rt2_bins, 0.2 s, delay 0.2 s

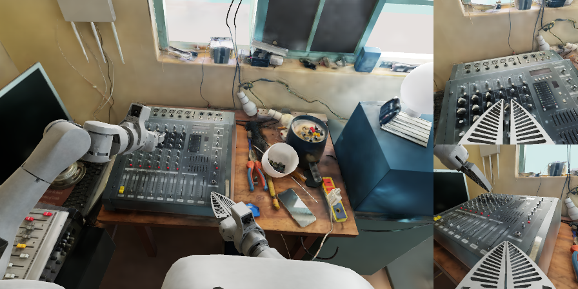R 458 43 117, 80 51 -30, 54 -84 0, 0. L 631 245 206, 71 -19 -68, -26 -97 0, 10. Camera 1 36 888, 66 1 -75, 5 -100 3

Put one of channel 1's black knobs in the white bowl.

0 128 128 128 128 128 128 255 128 105 128 130 126 119 255
